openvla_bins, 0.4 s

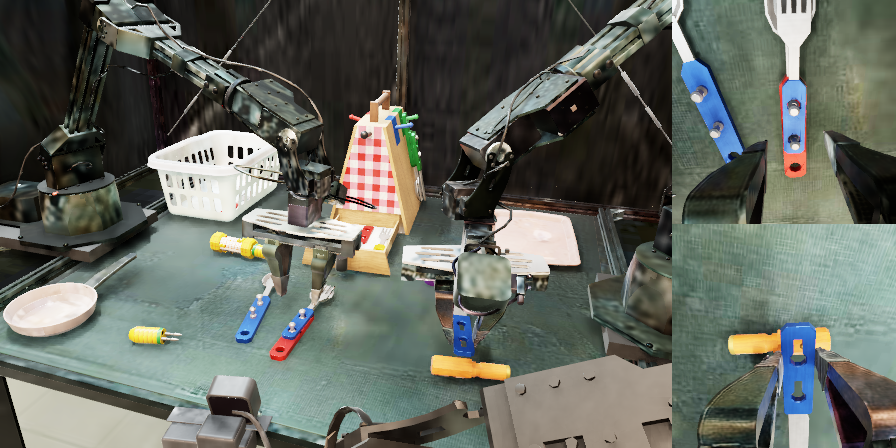R 144 123 630, -3 94 34, -99 -7 13, 22. L -49 89 738, -1 92 40, 94 14 -30, 37. Camera 432, 0 -92 -40

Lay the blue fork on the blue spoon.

128 128 128 128 128 128 0 128 132 130 128 128 128 153
